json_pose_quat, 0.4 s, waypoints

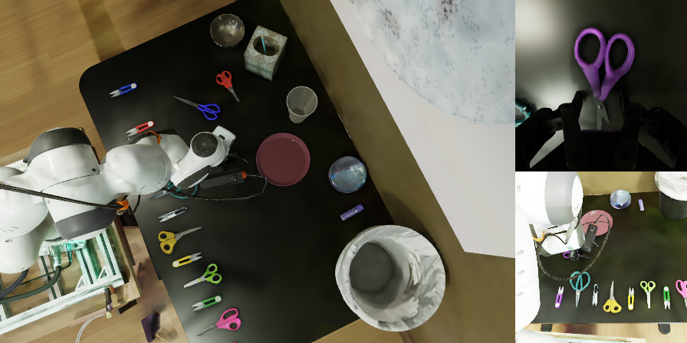R 501 13 11, 1 0 -100, 99 -17 1, 54. Camera 559 -240 1414, 4 12 -99, 93 -37 -1
{"arm": {"position": [0.501, 0.013, 0.011], "rotation": [0.002, 0.763, 0.646, 0.004], "gripper": 0.054}}

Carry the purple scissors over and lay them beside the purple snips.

{"arm": {"position": [0.499, 0.013, 0.015], "rotation": [0.002, 0.762, 0.647, 0.001], "gripper": 0.053}}
